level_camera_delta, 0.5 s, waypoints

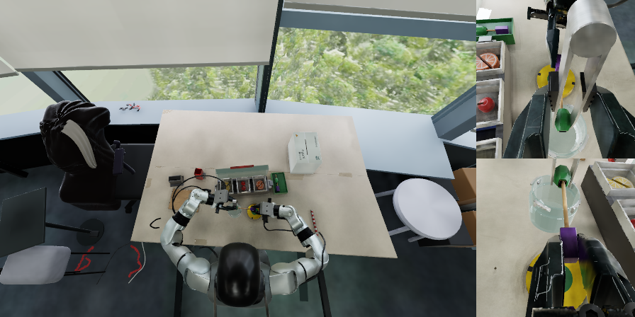R 61 972 201, -87 47 15, 9 -15 98, 12. L -23 909 207, 89 44 -10, -8 -7 -99, 28. Camera 1050, -1 90 43, 100 1 0

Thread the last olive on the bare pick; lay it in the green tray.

R494500500500500500488 L500500500500500500490
